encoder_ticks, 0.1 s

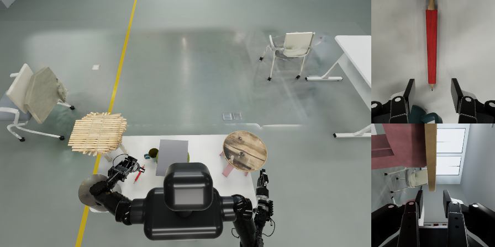R joints -33 -9 113 74 -63 21 37, 251 -527 250, 97 -26 0, 0 0 100, 31. L joints -32 35 -31 -68 118 -44 -1, 347 324 54, 19 -8 -98, 42 91 0, 50. Camera -95 5 1431, 52 -3 -85, -2 -100 2
1668,1949,3333,2891,1328,2287,2471,31,1681,2452,1696,1278,3396,1543,2032,50

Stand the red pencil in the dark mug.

1668,1949,3333,2891,1328,2287,2471,32,1678,2433,1708,1312,3406,1562,2021,50
